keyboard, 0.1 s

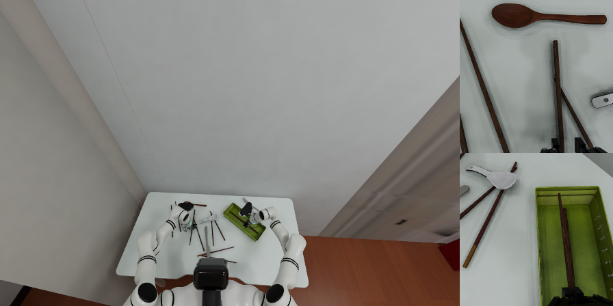R 103 1241 539, -28 93 23, 64 0 77, 6. L -267 1270 521, 0 98 17, 100 0 -2, 22. Camera 1306, 0 72 70, 100 0 0

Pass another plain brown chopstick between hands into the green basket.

R> x6 L> x1
